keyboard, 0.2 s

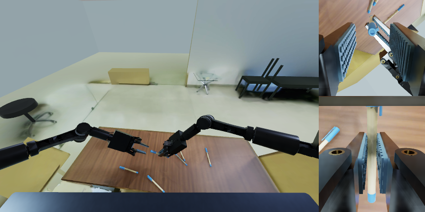R 5 668 343, -57 82 0, 0 0 100, 9. L -92 616 346, 82 57 0, 41 -58 70, 33. Base. Camera 820, 0 63 78, 100 1 0

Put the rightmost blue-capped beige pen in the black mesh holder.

R> x1 L> d15 f10 x3
